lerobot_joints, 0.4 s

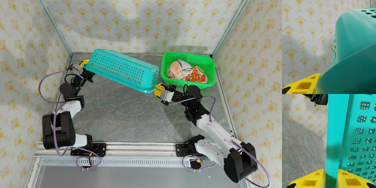R joints 24 54 32 20 -38 -50, 249 -78 286, 46 89 -2, 60 -29 75, 14. L joints 13 79 33 77 41 -17, 369 258 340, 75 -54 38, -56 -83 -6, 18. Camera -168 2 956, 50 0 -87, 0 -100 0
{"right_j1.pos": 24.4, "right_j2.pos": 54.2, "right_j3.pos": 32.4, "right_j4.pos": 20.0, "right_j5.pos": -37.5, "right_j6.pos": -49.9, "right_grip.pos": 15, "left_j1.pos": 13.2, "left_j2.pos": 79.3, "left_j3.pos": 33.1, "left_j4.pos": 76.7, "left_j5.pos": 41.1, "left_j6.pos": -17.4, "left_grip.pos": 19}

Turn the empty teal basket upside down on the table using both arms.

{"right_j1.pos": 24.2, "right_j2.pos": 54.1, "right_j3.pos": 32.7, "right_j4.pos": 19.9, "right_j5.pos": -38.2, "right_j6.pos": -50.7, "right_grip.pos": 0, "left_j1.pos": 13.3, "left_j2.pos": 79.9, "left_j3.pos": 33.3, "left_j4.pos": 78.0, "left_j5.pos": 42.2, "left_j6.pos": -16.2, "left_grip.pos": 13}
